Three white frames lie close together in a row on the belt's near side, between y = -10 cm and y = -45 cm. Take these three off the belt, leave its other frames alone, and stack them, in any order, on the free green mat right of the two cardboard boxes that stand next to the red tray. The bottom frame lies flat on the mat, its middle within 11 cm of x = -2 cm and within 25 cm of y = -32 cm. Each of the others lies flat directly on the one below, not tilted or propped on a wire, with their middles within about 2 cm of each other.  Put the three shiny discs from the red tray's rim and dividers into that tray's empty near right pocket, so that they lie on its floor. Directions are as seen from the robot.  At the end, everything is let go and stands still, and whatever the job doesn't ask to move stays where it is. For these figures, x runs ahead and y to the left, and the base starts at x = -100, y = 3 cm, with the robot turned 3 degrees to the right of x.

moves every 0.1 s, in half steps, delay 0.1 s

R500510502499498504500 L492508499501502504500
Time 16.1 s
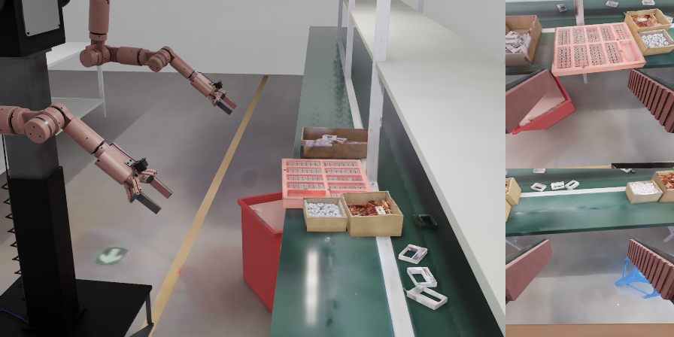C520 R449646583575565488483502401082e321595601 L484645804577563488484500401081e357594830 E500545

R498524512499494508500 L481516497503502506500
R500526512501494508500 L479518497503502506500
R498526512501494508500 L479520495501502508500
R498526512499494508500 L479518497503502508500
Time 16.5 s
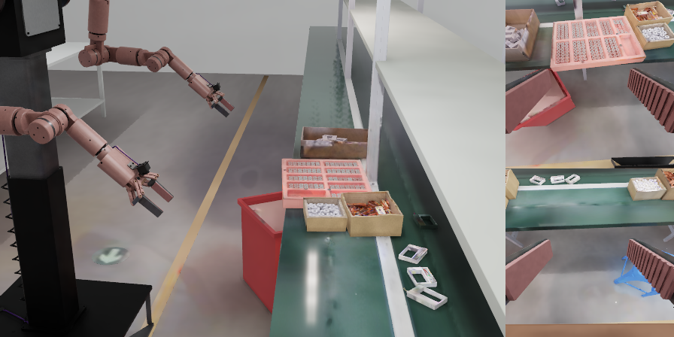C520 R449649583573567489486500401082e324594600 L481648803574566488483500401081e356594830 E500545

R500526512499494508500 L479518495503504508500
R498526512499494508500 L479518495503504508500
R498524510499494508500 L481516497503502506500
R498524512499492508500 L481516497503502508500
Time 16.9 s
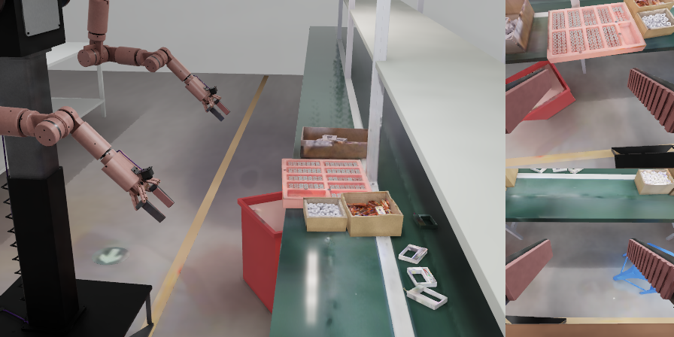C520 R450653584570571491490498401082e327594598 L477652803570570487481501402081e355594831 E500545

R498524512500492510500 L479518497503504510500
R498526512500492512500 L479518497503504510500
R500526512500492510500 L479518497503504510500
R498524510500492510500 L481518495503504510500
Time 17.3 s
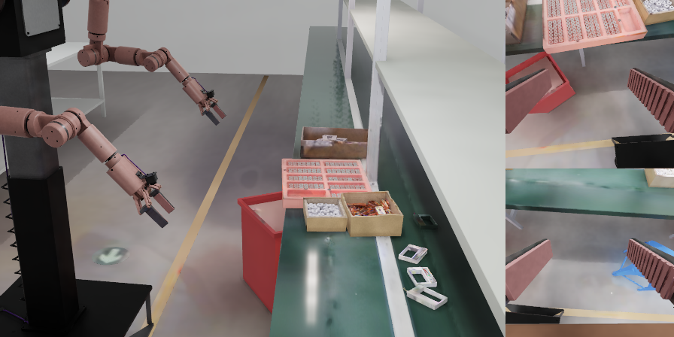C520 R450658586565576494496496400082e331593596 L472656802565575488479502402081e355594832 E500545

R498524510500492510500 L481516497503504510500
R500524510498492512500 L481514497503504510500
R498524512498490514500 L481518497503504510500
R498522512500490512500 L479518497504504512500
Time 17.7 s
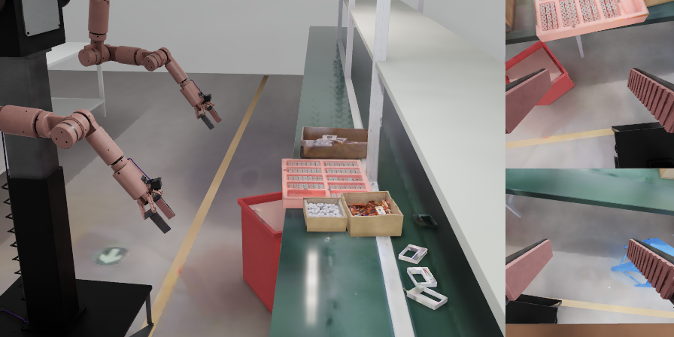C520 R450663587559581496502494400082e336591595 L467660802559580488476503403081e356594834 E500545

R498524510500492512500 L479516497504504512500
R498526512498492512500 L483516495503504510500
R498524512498490512500 L481518497504506512500
R498524512500490512500 L479516497504506512500
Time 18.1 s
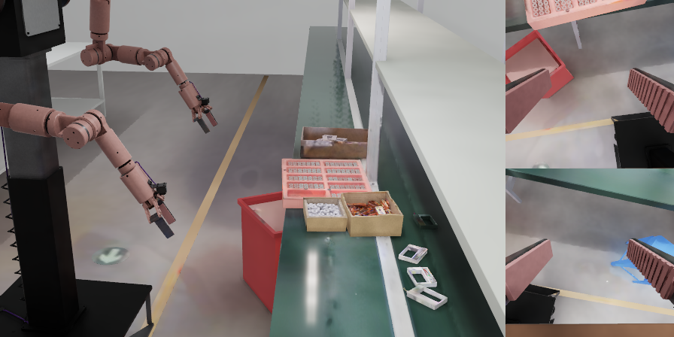C520 R451667589551586499509493401082e343589594 L462664801551585488473503404081e358593834 E500545

R498524510500490512500 L479516497506504511500
R496524511498490512500 L479516497506504511500
R498522510498492512500 L481516497504504512500
R498524512498490514500 L481518497504504512500
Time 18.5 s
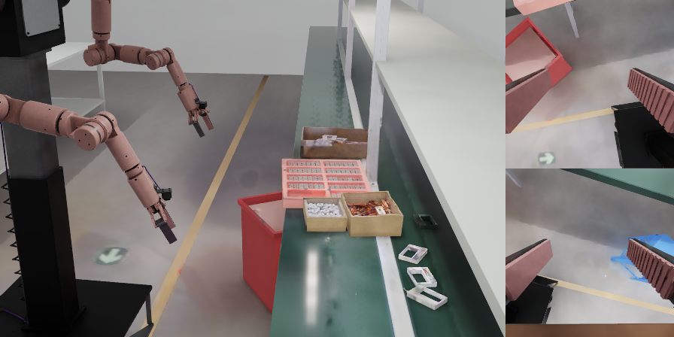C520 R451672590544590501517493402082e350586594 L457668801543590489469504405081e361593834 E500545

R496526513498490514500 L481516497504506512500
R498522510500492512500 L481516497504506512500
R498522510500490512500 L481516497504504510500
R496524511498490512500 L479516497504504510500
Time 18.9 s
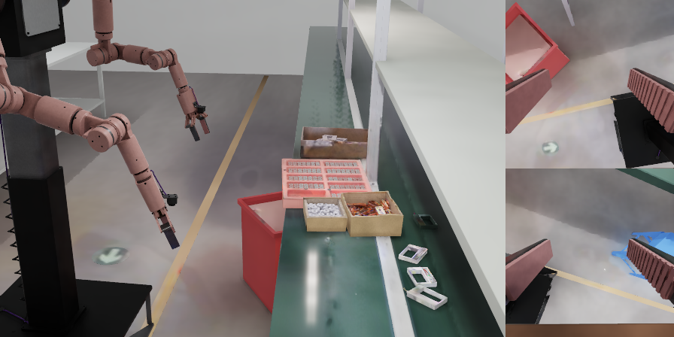C520 R451677592535594502524493403082e359582595 L453672800535593490465503406081e365592834 E500545

R498522512498492512500 L479516497506504511500
R494524511500492514500 L479516497506504511500
R494524511500492514500 L481516497504504512500
R494524513498492512500 L481516497504504512500
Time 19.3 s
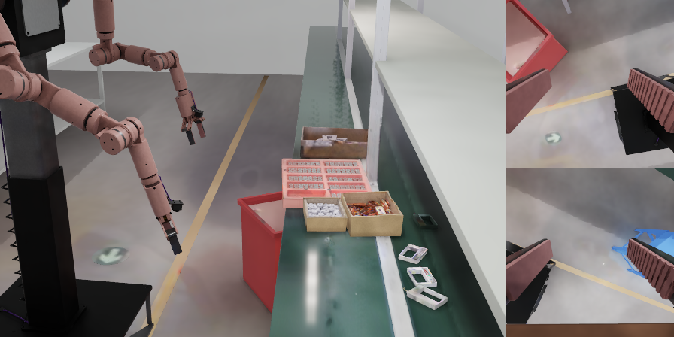C520 R451681592526597502532493405082e370574598 L448676799527596493463503407081e367593833 E500545

R498520514500492510500 L481514497504506510500
R492524515502492512500 L480516499504506510500
R500526510500492512500 L482522499504504510500
R500526510498492512500 L481522497504504510500
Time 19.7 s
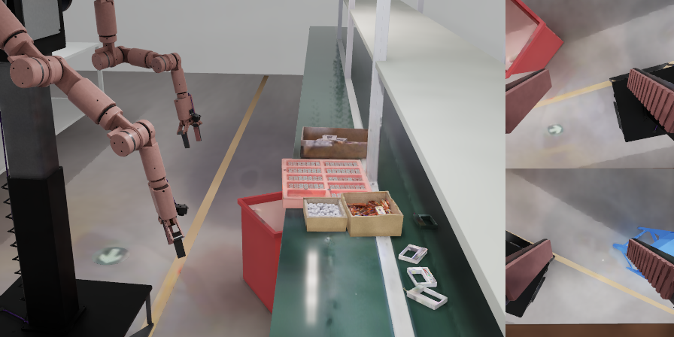C520 R451685594519598502538494408082e382567601 L443679799518598494459502409081e370597833 E500545

R500528512500494512500 L481522497504504510500
R498528512499494508500 L481520497503504508500
R500522510501496508500 L491512497
R499522508502496510500 L490514498503502504500
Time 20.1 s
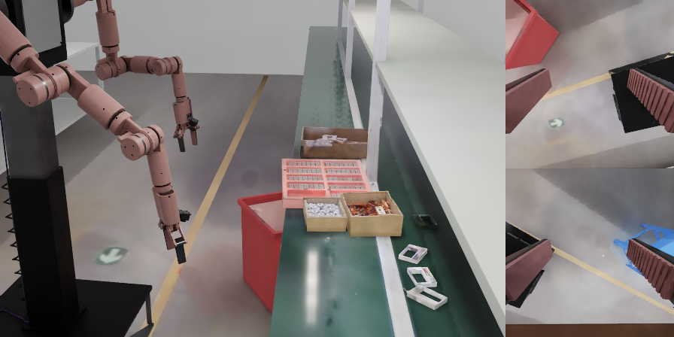C520 R451689596513599501543496410082e385572603 L439683798512599496457501410081e373606832 E500545

R497526509500494510500 L483520497503502508500
R500528510500494510500 L481522497503502508500
R498526510499494506500 L481522497503504508500
R500520510501496508500 L490514498
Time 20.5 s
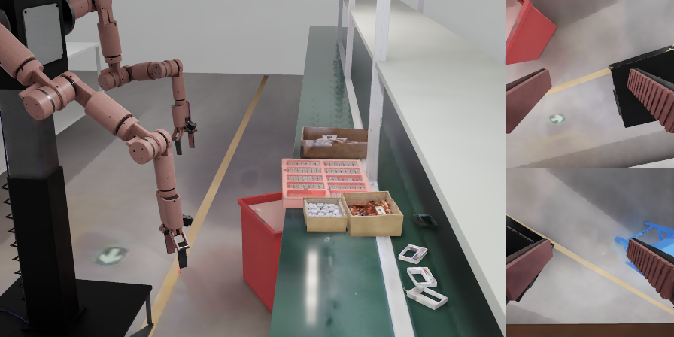C520 R451693596508600500546497411082e388578604 L435686798507600498455501411081e375615831 E500545

R501520508499496508500 L494512499501502504500
R499516506499498506500 L494510499
R499516508 L492512499
R499520506 L490516498
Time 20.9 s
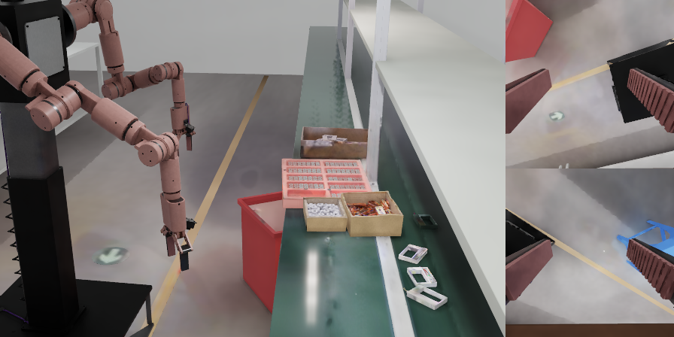C520 R451696597504600500548498412082e390584605 L433688797504600498454500411081e377624830 E500545

R497518507501498504500 L488512500502500502500e503534495
R497518509 L488514500
R499518506 L488514500
R497514507 L488508500500502502500
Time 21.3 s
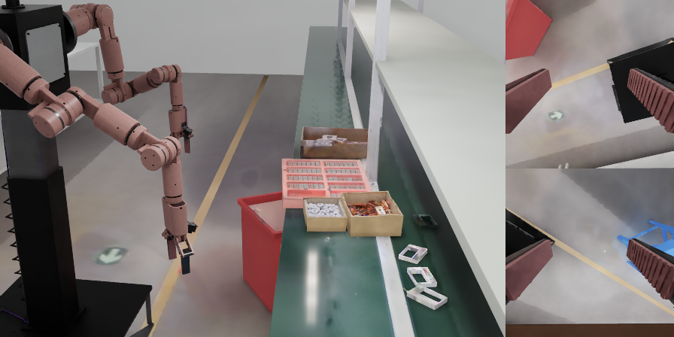C520 R452698598503600500548498412082e391587606 L431690797504600499454500411081e377629829 E500545

R495514507 L490508500e504514497
R497514507 L494510499
R495510507501498504500 L492506501502500502500
R495510507 L492506501e505516495
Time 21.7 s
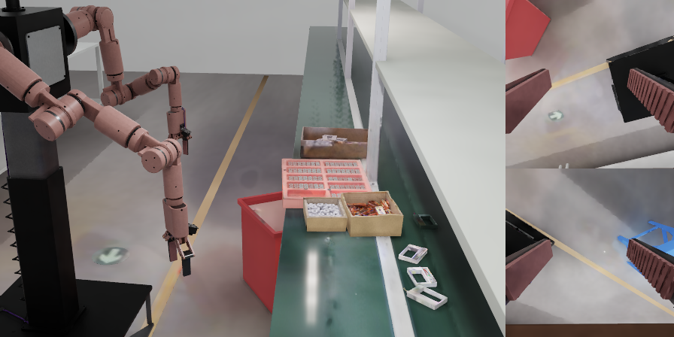C520 R452700598503600500549498413082e391589606 L429692797503600499454500411081e376632829 E500545

R499514506 L494510499
R497510505 L494506501
R495510505 L494504501
R495508505 L496504501500502502500e505512495
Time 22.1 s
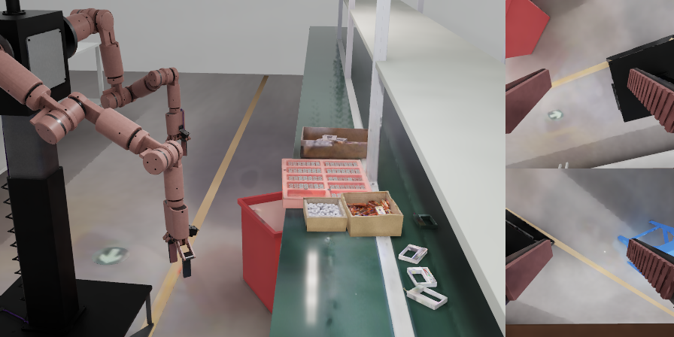C520 R452701599503600500549498413082e391591607 L428693797502600499454500411081e376634829 E500545

R497510507 L498506498
R497508507 L496502501
R495508505 L496502501
R495508505 L496504501
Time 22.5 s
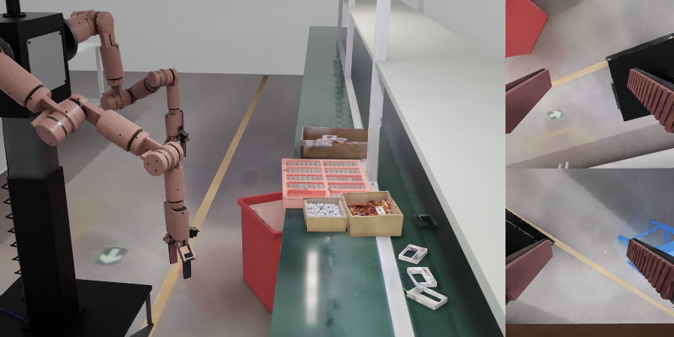C520 R452702599502600500549498413082e391592607 L427694796502600499453500412081e376636829 E500545

R497508505 L496504501e506512497
R497506505 L494504501e508512497
R497508507 L498506500502500502500
R495508505 L496502503
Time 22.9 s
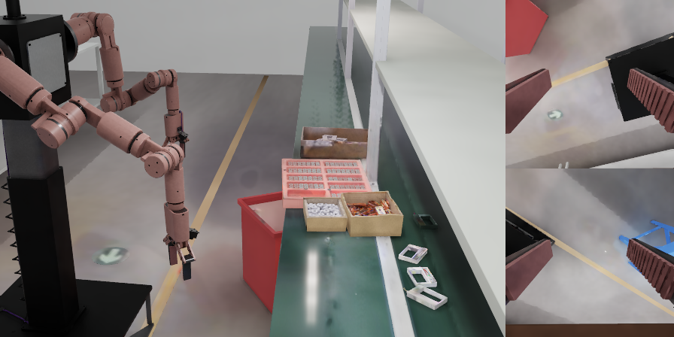C520 R452703599502600500549499413082e391593607 L426695796501600499453500412081e376638828 E500545

R495508505 L494502501
R497508505501498504500 L496504501
R497506505 Le506514497
R499508504 L500504500
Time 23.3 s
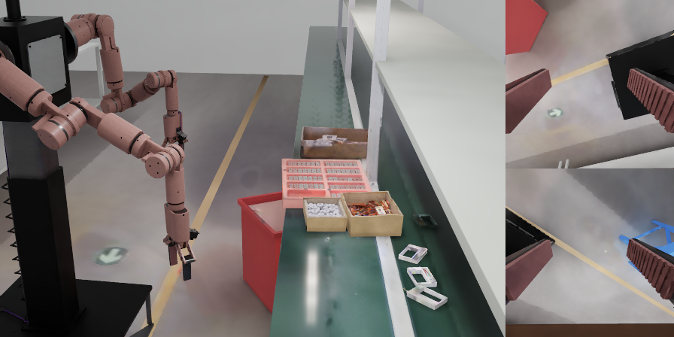C520 R452704600501600500549499413082e392594607 L425695797501600500453500412081e376639828 E500545

R497504505
R497504505
R495504505
R496502503
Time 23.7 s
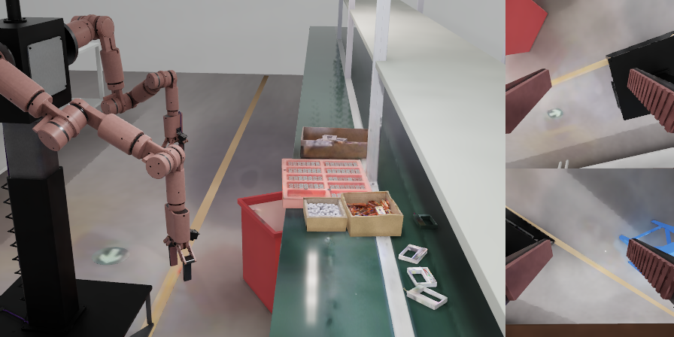C520 R452704600501600500549499413082e392595607 L425695797501600500453500412081e376640828 E500545

hold
R498504498e498506502
R493508493498502502500e495516507
R486510486496506503500e490528512
R479512485495508505500e480544517
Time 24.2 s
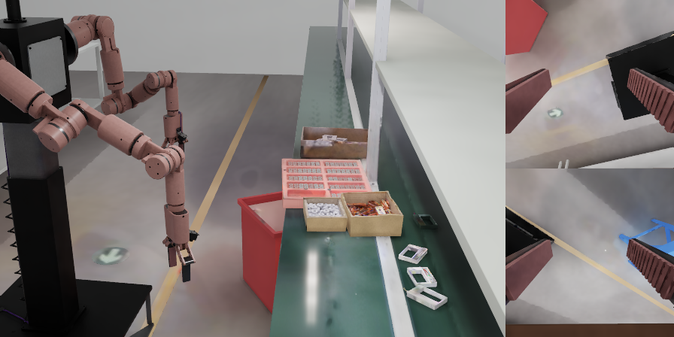C520 R451705599500600499548499412082e391597608 L425695797501600500453500412081e377640828 E500545

R474514488492506503500e477548520
R475512496494504501500e469554525 L500504500
R469504509e466554526 L498496500
R473500520e462560526
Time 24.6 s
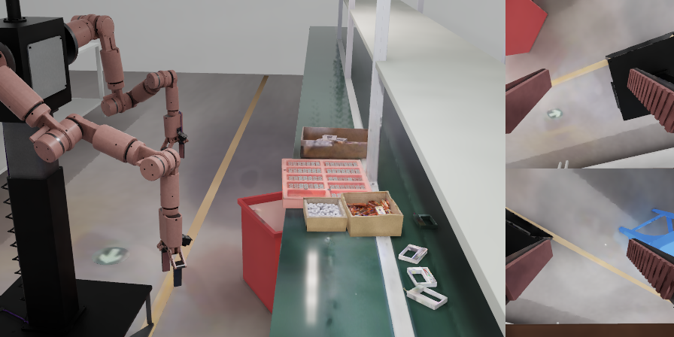C520 R446707597498600495544496410082e385607613 L425695796501600499453500412081e377639828 E500545

R473498533e460558526
R473494545502498498500e456556527
R474492553504496497500e455548525 L500504500
R470492555504494497500e461536522
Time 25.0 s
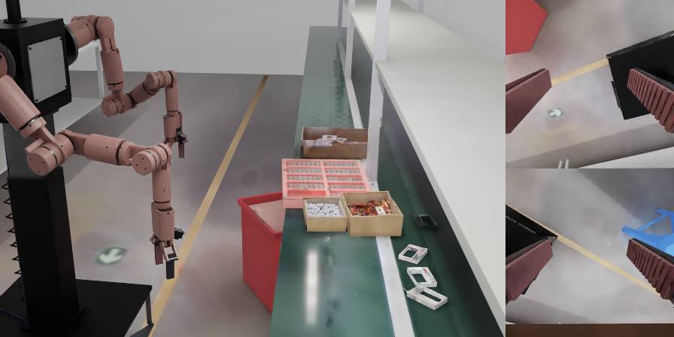C520 R440705606499600496545497411082e377618618 L425695797501600500453500412081e377640828 E500545

R473492551506494497500e464530518
R480492540504494497500e474520512
R489494522e485510506
R495500507e496502503
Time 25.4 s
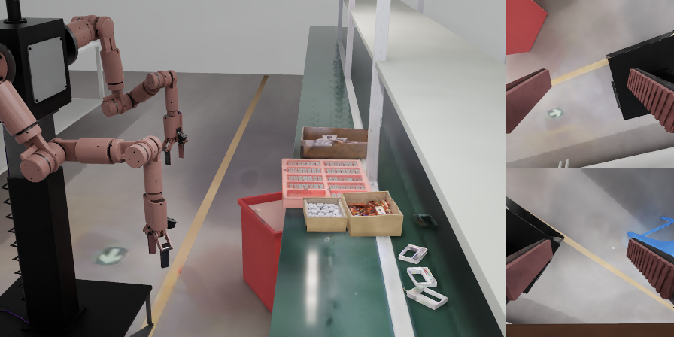C520 R435703615501600499549498413082e370625622 L425695796501600500453500412081e377640828 E500545

hold
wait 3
B505499502
B510498504
B514496505
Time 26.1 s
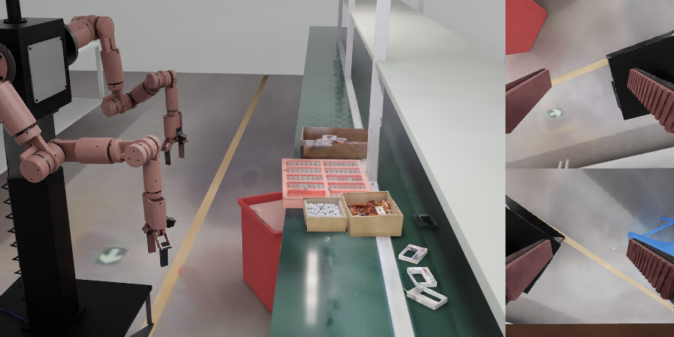C520 R435703616501600499549499413082e370625622 L425695797501600500453500412081e377640828 E500545

B518495505
B519495507
B519495507
B519495507
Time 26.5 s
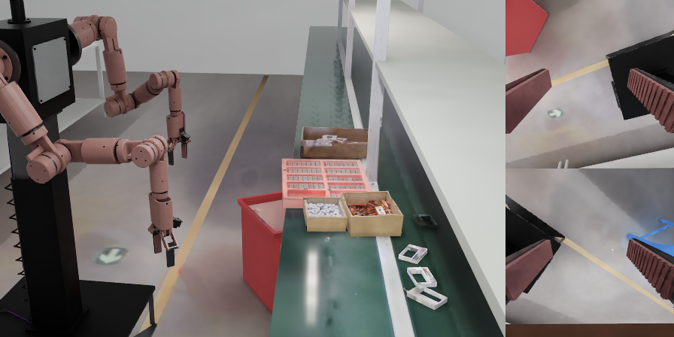C520 R440703616501600499550499414082e375625621 L428695796501600500454500411081e380640827 E500545

B519495507
B519495507
B519495507
B519495507
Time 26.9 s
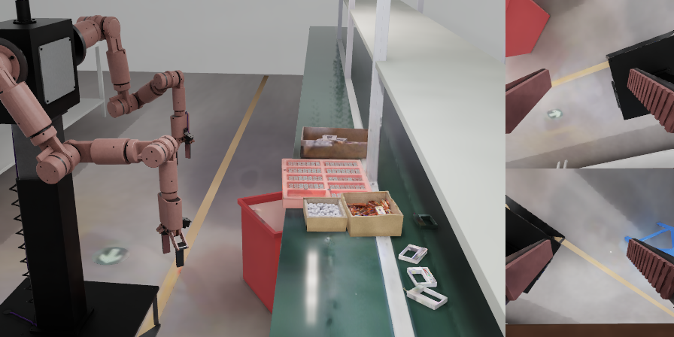C520 R446703616501600499551499414082e381625620 L432695796501600500455500411081e383640826 E500545

B519495507
B519495507
B519495507
B519495507
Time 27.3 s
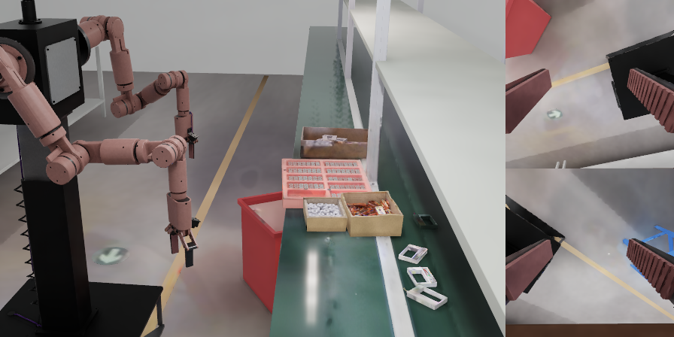C520 R452703616501600499553499415082e387625619 L436695795501600500456500410081e386640825 E500545

B519495507
B519495507
B519495507
B519495507
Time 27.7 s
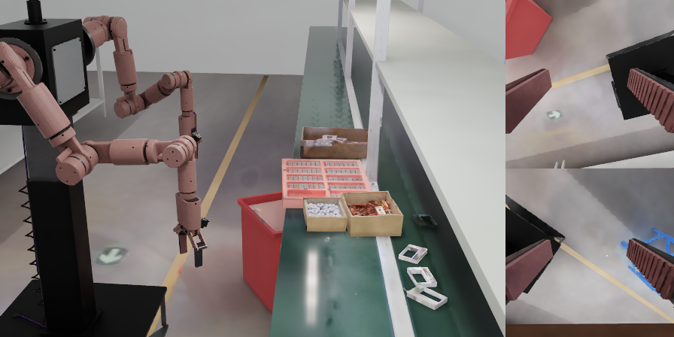C520 R458703616501600499554499416082e393625618 L439695795501600500458500409081e390640824 E500545

B519495507
B519495507
B519495508
B519495508
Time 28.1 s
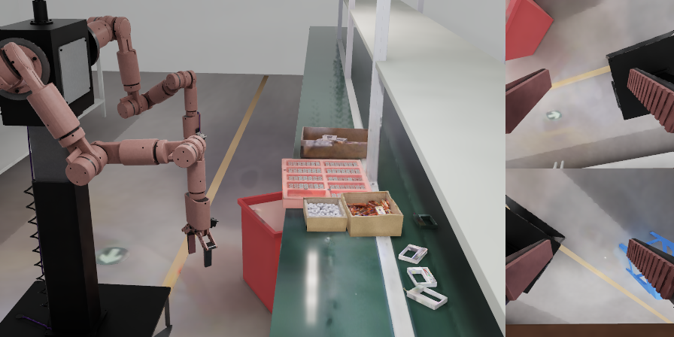C520 R464703616501600499555499416082e399625617 L443695795501600500459500409081e393640823 E500545

B519495507
B519495507
B519495507
B519495507
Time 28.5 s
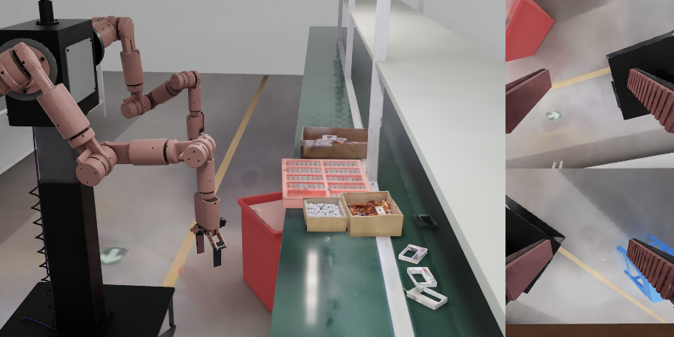C520 R470703616501600499556499417082e405625616 L447695795501600500460500408081e396640822 E500545

B519495507
B519495507
B519495507
B519495507
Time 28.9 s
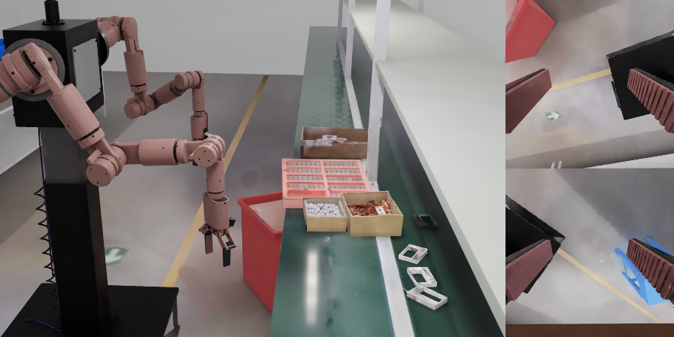C520 R477703616501600499557499418082e411625616 L450695795501600500461500408081e400640821 E500545

B519495507
B519495507
B519495507
B519495507
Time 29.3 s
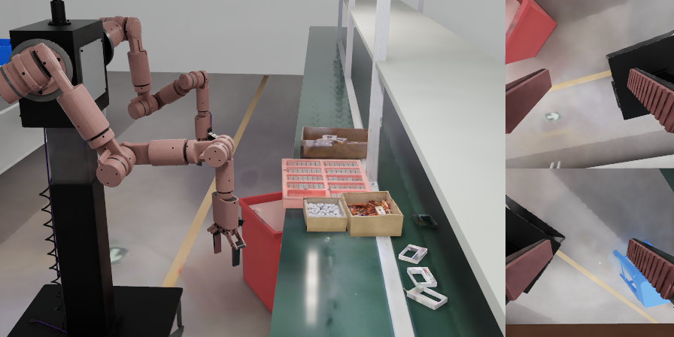C520 R483703616501600499558499419082e418625615 L454695795501600500463500407081e403640821 E500545

B519495508
B519494508
B519494507
B519494507
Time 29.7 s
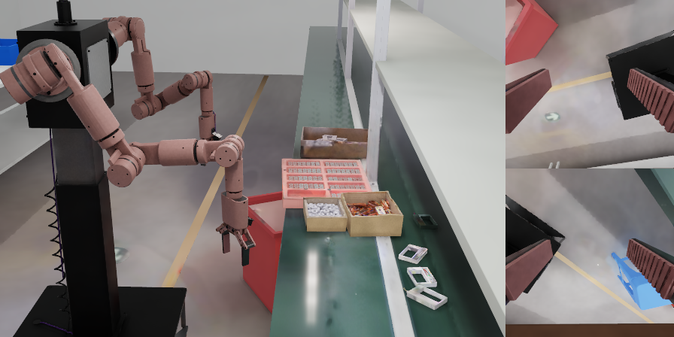C520 R489703617501600499559499420082e424625615 L458695795501600500464500407081e406640820 E500545

B519495507
B519495507
B519495507
B519495507
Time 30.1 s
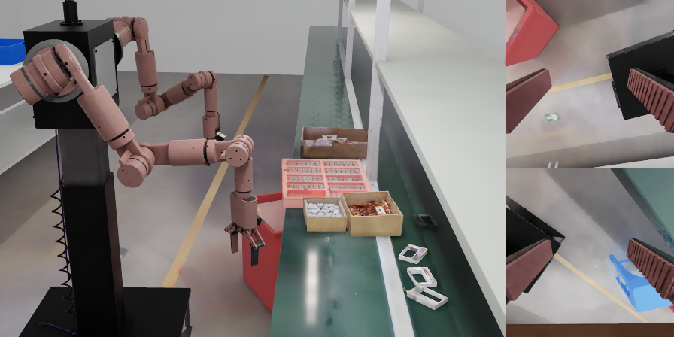C520 R495703617501600499561499420082e430625614 L462695795501600500465500406081e410640819 E500545

B519495507
B519495507
B519495507
B519495507
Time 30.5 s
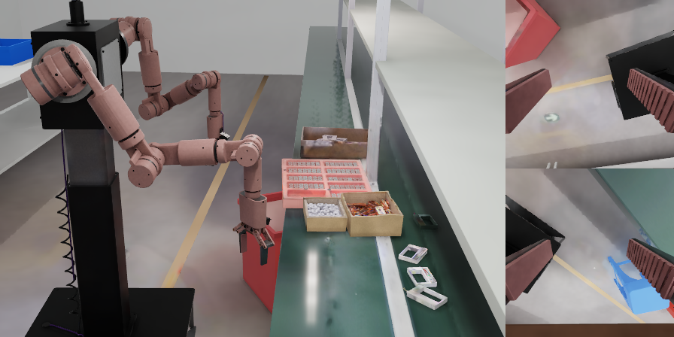C520 R501703618501600499562499421082e436625614 L465695795501600500466500406081e413640819 E500545

B519495507
B519495507
B519495507
B519495507
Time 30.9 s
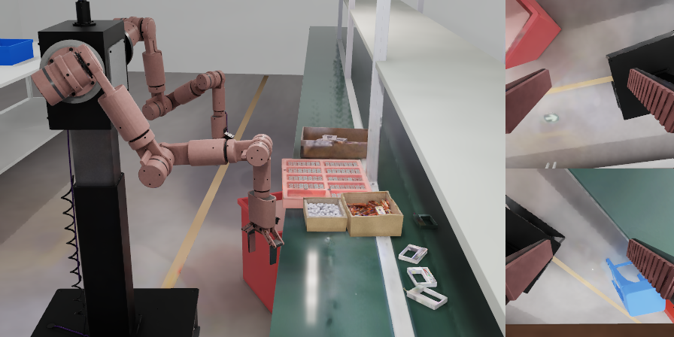C520 R507703618501600499563499422082e442625614 L469695795501600500468500405081e417640818 E500545

B519494507
B519494508
B519494508
B519495507
